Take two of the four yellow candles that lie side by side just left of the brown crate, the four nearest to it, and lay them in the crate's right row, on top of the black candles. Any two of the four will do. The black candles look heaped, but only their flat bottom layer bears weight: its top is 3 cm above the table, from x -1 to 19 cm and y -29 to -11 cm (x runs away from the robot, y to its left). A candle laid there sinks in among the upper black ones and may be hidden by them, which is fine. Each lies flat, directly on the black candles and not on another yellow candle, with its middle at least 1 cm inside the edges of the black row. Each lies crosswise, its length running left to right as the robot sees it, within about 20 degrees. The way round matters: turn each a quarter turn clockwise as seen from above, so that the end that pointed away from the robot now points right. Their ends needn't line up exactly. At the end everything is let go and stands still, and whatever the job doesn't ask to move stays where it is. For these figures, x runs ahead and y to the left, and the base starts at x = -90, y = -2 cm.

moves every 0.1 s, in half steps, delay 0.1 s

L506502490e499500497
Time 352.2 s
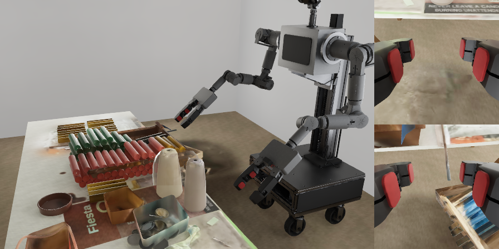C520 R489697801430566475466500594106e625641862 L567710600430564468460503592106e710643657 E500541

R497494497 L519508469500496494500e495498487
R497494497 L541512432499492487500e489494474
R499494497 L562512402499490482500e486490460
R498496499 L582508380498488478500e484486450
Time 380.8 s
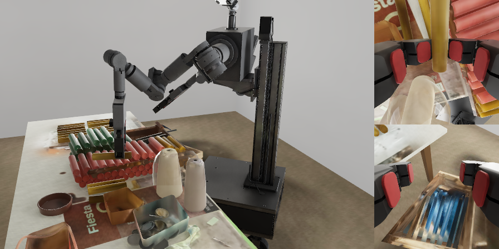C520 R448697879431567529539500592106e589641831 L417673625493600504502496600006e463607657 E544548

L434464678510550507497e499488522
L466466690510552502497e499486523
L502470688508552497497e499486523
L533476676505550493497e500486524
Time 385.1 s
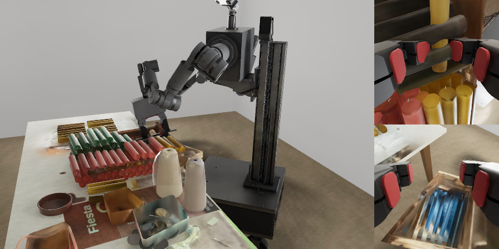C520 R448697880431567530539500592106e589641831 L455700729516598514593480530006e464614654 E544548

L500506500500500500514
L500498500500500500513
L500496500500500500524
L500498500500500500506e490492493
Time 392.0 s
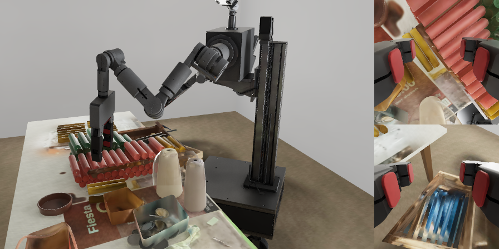C520 R448697880431566530539500592106e589641831 L399676602486599506500494600106e467606593 E544548

L504516369485468500500e522494468
L502506435493484501500e511496485
L503502473496494500500
hold
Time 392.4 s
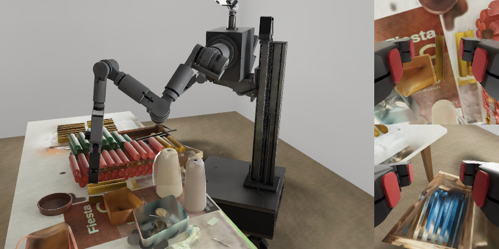C520 R448697879431566529539500592106e589641831 L401678584486599497486501599106e473606585 E544548

hold
hold
hold
L500510500
L500520500
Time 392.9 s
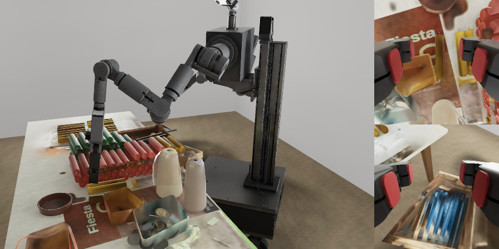C520 R447697879431566529539500592106e589641831 L401678585486599497486501599106e473606586 E544548

L500524500
L500526500
L499526502
L499526502
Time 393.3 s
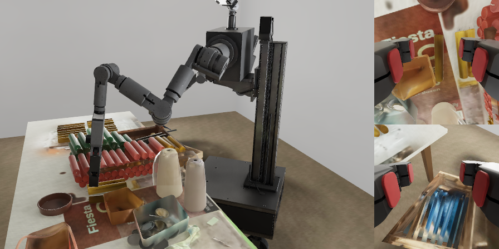C520 R447697879431566529539500592106e589641831 L400683585486599497487501599106e475608586 E544548

L500526500
L500524500
L502524501
L502526501
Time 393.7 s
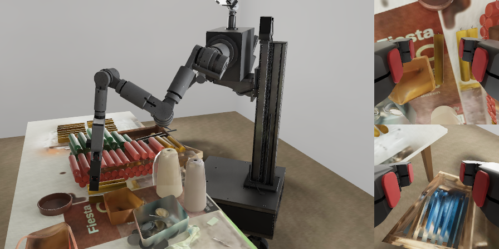C520 R447697879431566529539500592106e589641831 L400688586486599497487501599106e476611587 E544548

L499526502
L499524502
L500524500
L500526500
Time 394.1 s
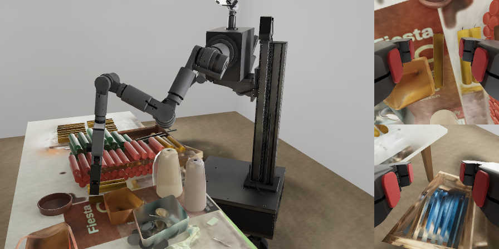C520 R447697879431566529539500592106e589641831 L400693586485599497486501599106e478613587 E544548

L500526500503500499465
L500524500503500499465
L499524502500500500510
L499524502
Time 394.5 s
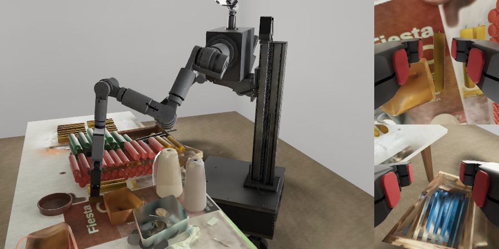C520 R447697879431566529539500592106e589641831 L400698586486599498486500599069e479614588 E544548

L502526501
L501526498
L500526500
L500524500
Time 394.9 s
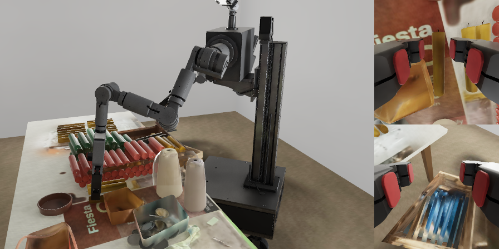C520 R447697879431566529539500592106e589641831 L400703586486599498486500599069e481616588 E544548

L500524500
L500524500
L500526500
L500526500
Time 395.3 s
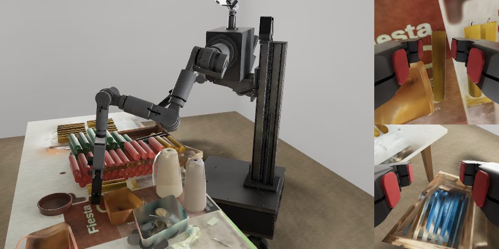C520 R447697879431566529539500592106e589641831 L400708586486599498486500599072e482617589 E544548

L500518500500500500465
L500512500500500500471
L500506500500500500468
L500502500500500500463
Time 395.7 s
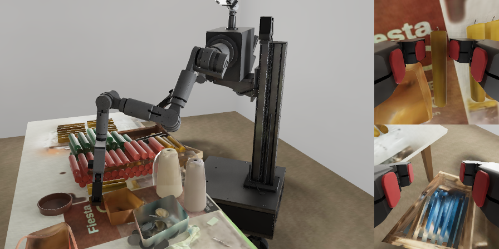C520 R447697879431566529539500592106e589641831 L400711586486599498486500599026e482618589 E544548

L500502500500500500483
hold
hold
hold
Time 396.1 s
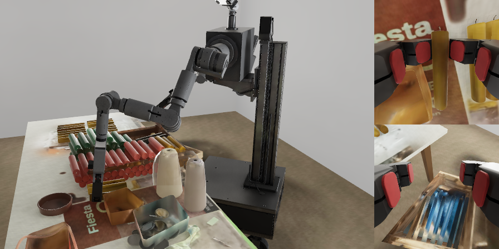C520 R447697879431566529539500592106e589641831 L400712586486599498486500599003e482618590 E544548

hold
L498488504500492500497
L496478509500482500497
L496478509500482500497
L497476507500488500497
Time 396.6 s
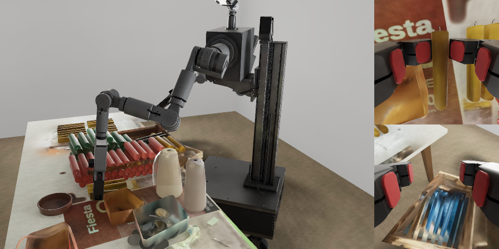C520 R447697879431566529539500592106e589641831 L400709587486599497478500598003e481618591 E544548

L500474504500492500497
L498476504500492500497
L499476502
L498474499
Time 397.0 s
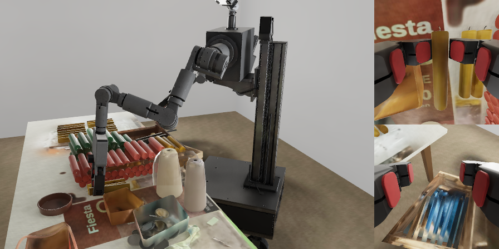C520 R447697879431566529539500592106e589641831 L400704588487599496472500596003e479618592 E544548

L500476500
L500474500
L500472500
L500476500
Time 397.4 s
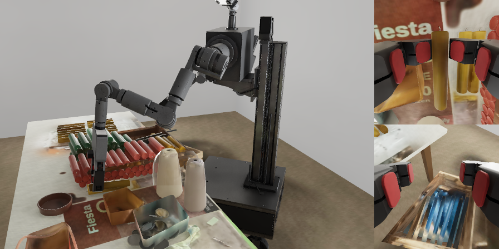C520 R447697879431566529539500592106e589641831 L400699588487599496472500596003e478616592 E544548

L500488500
hold
hold
hold
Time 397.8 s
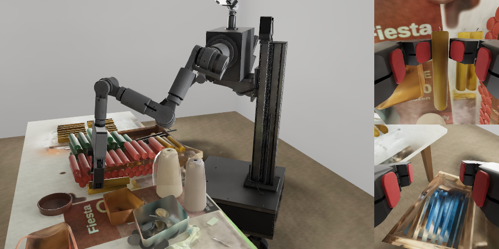C520 R447697879431566529539500592106e589641831 L400697588487599496472500596003e476614592 E544548

L495488511502502501497e493496501
L486456542504508500497e473482508
L476412575506514501497e448460515
L475372594508520501497e433440519
L485346591506524501497e426422520
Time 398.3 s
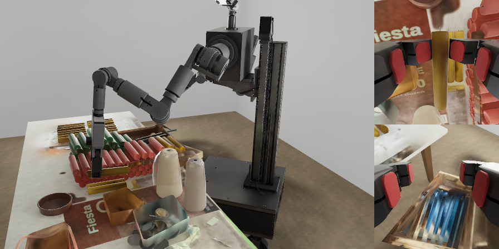C520 R447697879431566529539500592106e589641831 L396681601486599502481496598003e468607594 E544548

L501332574502526501497e429410519
L514336549497524501497e439406515
L519354526493522501497e451410512
L520386509492516503497e468428508
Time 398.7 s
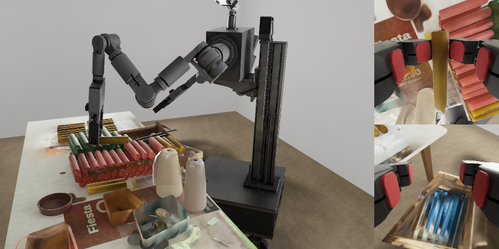C520 R448697879431566529539500592106e589641831 L397651613487599503497496600003e457593597 E544548

L515430500495510502497e483456504
L507472499e493482501
L501494498
hold
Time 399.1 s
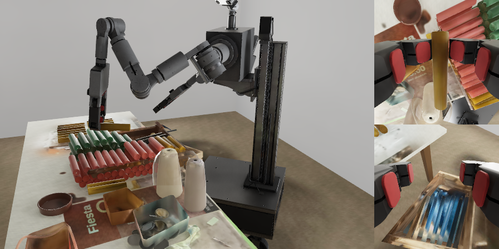C520 R448697879431566529539500592106e589641831 L399639614486599501503499600003e452584598 E544548

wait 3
L497508518500504500497e496504509
L491528566502518496497e488510534
L490552631501534492497e478518567
L494572691502550490497e473524597
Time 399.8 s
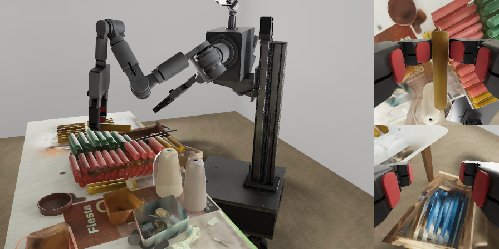C520 R447697879431566529539500592106e589641831 L399643622488599502511499599003e451585603 E544548

L508582739504564491497e475526622
L531582771503572493497e484522643
L556574788503576497497e495516657
L579562787504578502497e510508659
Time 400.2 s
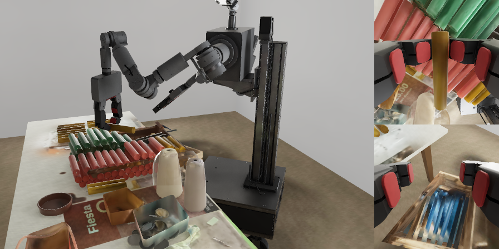C520 R447697879431566529539500592106e589641831 L403660672496600507555496583003e448590628 E544548

L595546770504574506497e524498652
L603530741505568509497e534492639
L599516699504558511497e537488616
L580506648502544510497e533486586
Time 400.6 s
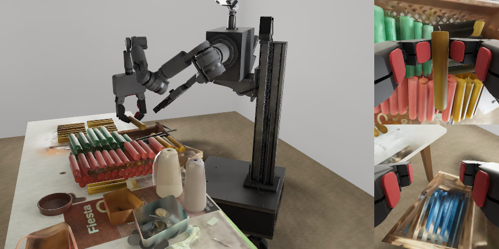C520 R448697879431566529539500592106e589641831 L423668727497599512590497544003e452590658 E544548

L548502586502526505497e522490551
L517500531501510503497e508498517
L502500505
hold
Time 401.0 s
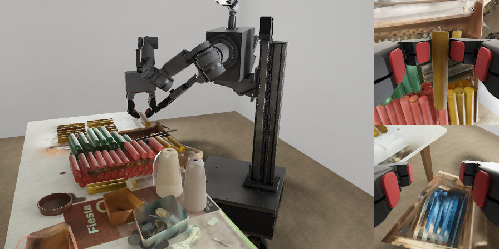C520 R448697880431566530539500592106e590641831 L432669743496599514596500529003e456588669 E544548

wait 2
L500512500
L502524501
L502524501
L500524500
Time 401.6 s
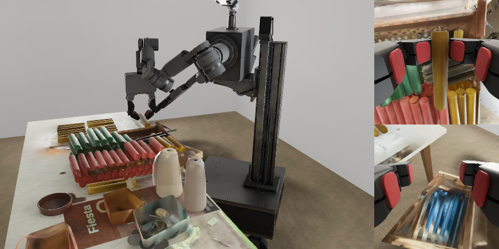C520 R448697880431566529539500592106e589641831 L431672742496599513596500529003e456589668 E544548

L500528500
L500524500e495510487
L503524499e496510485
L500528500
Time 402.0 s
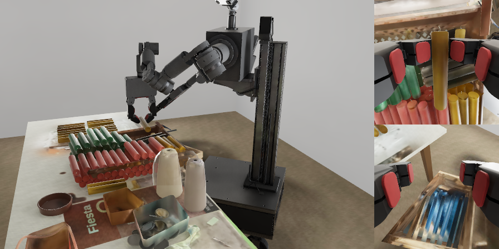C520 R448697879431566529539500592106e589641831 L431677742495599513596501529003e456592667 E544548

L502524501
L502524501
L500528500
L500524500
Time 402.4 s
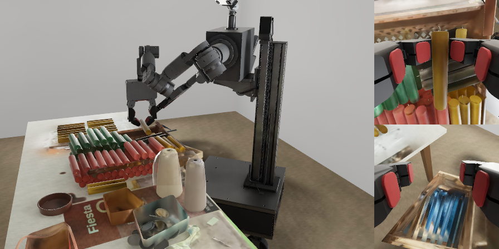C520 R448697879431566529539500592106e589641831 L432682743495599513596500529003e457594666 E544548

L500524500
L502528501
L502524501
L500524500
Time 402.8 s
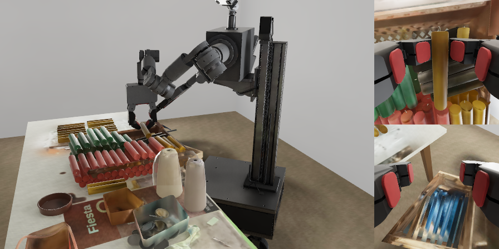C520 R448697879431566529539500592106e589641831 L432688743496599513596500529003e458597665 E544548

L500528500
L500524500e509522495
L500524500e511524496
L498528499
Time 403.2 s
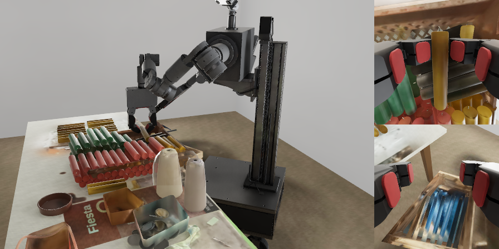C520 R448697879431566529539500592106e589641831 L431693742495599513596501529003e459600665 E544548

L502526501
L500524500
L500526500
L500524500
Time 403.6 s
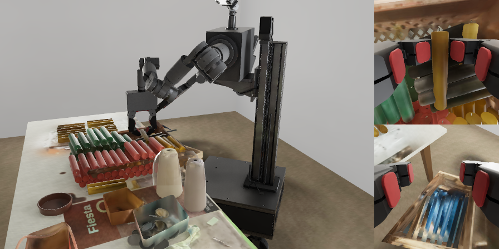C520 R448697879431566529539500592106e589641831 L432698742495599513596501529003e460602665 E544548

L500518500
L500514500e508514497
L500506500502500501514e506514496
L500500500502500501513
